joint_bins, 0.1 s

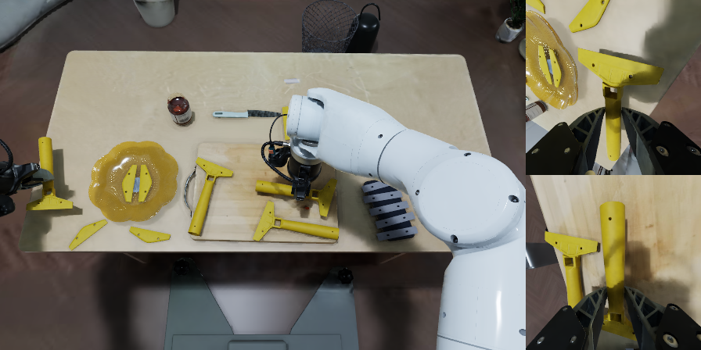R joints 6 -81 -46 -61 60 36 57, 444 -75 54, -20 1 -98, 97 -10 -20, 23. L joints 30 -15 -8 -56 81 -54 19, 428 529 62, 34 -25 -90, -29 89 -36, 23. Camera 154 11 851, 38 1 -93, 6 -100 2

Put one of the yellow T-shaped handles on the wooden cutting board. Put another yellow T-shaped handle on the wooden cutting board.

127 128 128 129 128 128 127 40 128 128 128 128 128 128 128 48
